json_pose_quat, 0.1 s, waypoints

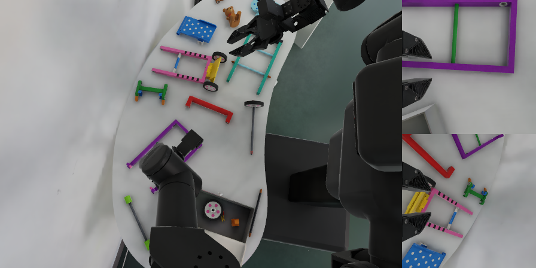R 332 -327 210, 70 19 -69, 37 -92 12, 34. L 441 94 63, 2 -2 -100, -88 48 -3, 31. Camera 329 160 963, 5 -23 -97, -98 -21 0
{"right": {"position": [0.332, -0.327, 0.210], "rotation": [0.021, -0.899, -0.196, -0.392], "gripper": 0.034}, "left": {"position": [0.441, 0.094, 0.063], "rotation": [0.005, -0.508, 0.861, -0.015], "gripper": 0.031}}

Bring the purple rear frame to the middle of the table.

{"right": {"rotation": [0.023, -0.898, -0.202, -0.391]}, "left": {"position": [0.445, 0.085, 0.059], "rotation": [0.006, -0.493, 0.870, -0.005], "gripper": 0.030}}
